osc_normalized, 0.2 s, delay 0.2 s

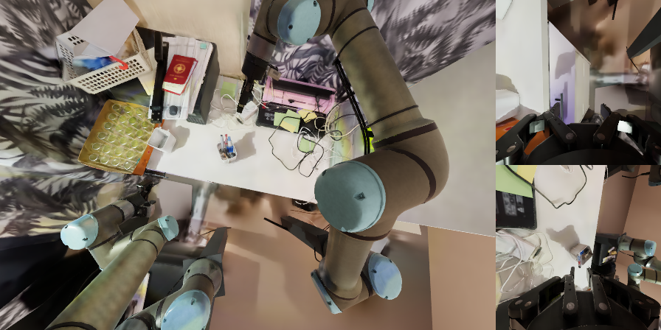R 641 66 214, -49 38 -79, -79 20 58, 28. L 387 498 -3, 35 -13 -93, -87 32 -37, 88. Camera 320 119 720, 18 -10 -98, -15 -99 7

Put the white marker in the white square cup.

[-0.066, 0.137, -0.124, 0.011, 0.030, 0.069, 0.35, 0.000, 0.000, 0.000, 0.000, 0.000, 0.000, -0.99]
